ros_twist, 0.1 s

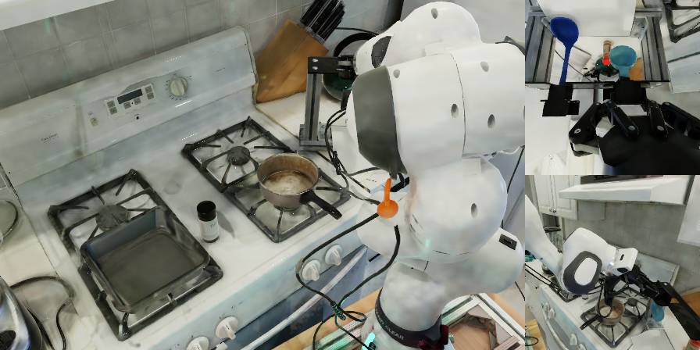R 470 -231 308, 70 -48 -54, 57 82 1, 54. Camera -271 481 884, 63 -37 -68, -51 -86 0

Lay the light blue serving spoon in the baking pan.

twist: {linear: {x: -0.058, y: 0.178, z: -0.048}, angular: {x: 0.12, y: 0.45, z: 0.12}}
gripper: {position: 0.014}
